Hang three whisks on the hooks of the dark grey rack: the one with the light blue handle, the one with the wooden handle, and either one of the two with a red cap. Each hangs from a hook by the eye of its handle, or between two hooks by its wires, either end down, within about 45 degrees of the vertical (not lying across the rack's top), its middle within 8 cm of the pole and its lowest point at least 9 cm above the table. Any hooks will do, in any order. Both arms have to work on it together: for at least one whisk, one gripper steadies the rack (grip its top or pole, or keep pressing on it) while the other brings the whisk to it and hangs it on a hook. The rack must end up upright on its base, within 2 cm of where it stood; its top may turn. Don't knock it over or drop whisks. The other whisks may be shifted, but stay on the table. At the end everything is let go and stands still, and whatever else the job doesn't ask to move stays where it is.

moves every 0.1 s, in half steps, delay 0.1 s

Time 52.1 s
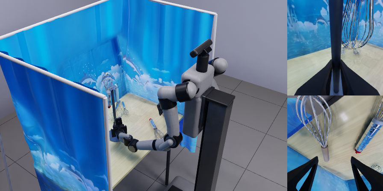C535 R535824664487597520408495462071e617776618 L450815631465500594594497534017e538777550

hold
hold
hold
hold
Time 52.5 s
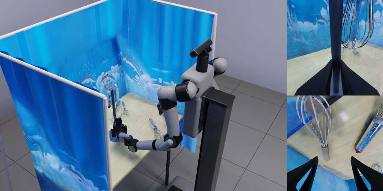C535 R535824665487597520408496462071e617776618 L450815631465500594594497534017e538777550

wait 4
R525514489500498490500
R550528481500496480500
R549528482500498480500
R537536480501500484500
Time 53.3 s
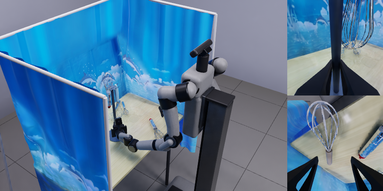C535 R540827662493598520409502460071e619775617 L450815631465500594594497534017e538777550

R532550476501500487500e525490504
R528550477498500491500e528490507
R522540486
R510524493
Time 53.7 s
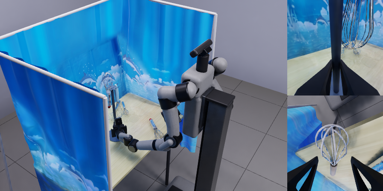C535 R545835659500598522410509458071e623774617 L450815631465500594594497534017e538777550

R507520492
R508516497
R506514495e511496515
R504510499497502500460e511496515
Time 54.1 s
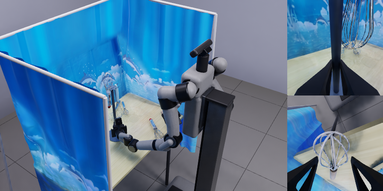C535 R545837658500598522409509459071e624774618 L450815631465500594594497534017e538777550

R504508499499500498460
R500502500498502501460
R500502503500502500460
R502502503500502500460
